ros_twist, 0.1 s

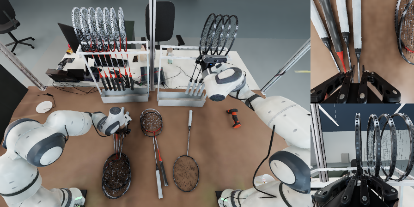R 762 -310 609, 100 -1 3, -1 -100 -1, 11. L 446 243 39, -5 0 -100, -1 -100 0, 27. Camera 6 8 1116, 58 -2 -81, 1 -100 3

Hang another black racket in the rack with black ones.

right_twist: {linear: {x: -0.068, y: 0.004, z: -0.001}, angular: {x: 0.00, y: 0.00, z: 0.00}}
right_gripper: {position: 0.028}
left_twist: {linear: {x: 0.000, y: -0.001, z: -0.041}, angular: {x: 0.00, y: 0.00, z: 0.00}}
left_gripper: {position: 0.027}
